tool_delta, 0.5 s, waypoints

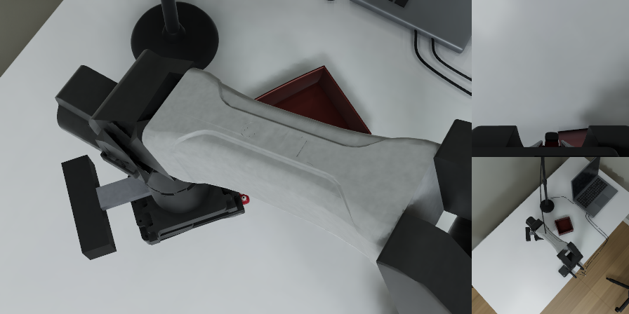R -4 660 199, 7 100 -4, -31 6 95, 23. Camera 758, 0 94 35, 100 0 0

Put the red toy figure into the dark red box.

R367572513498507543494
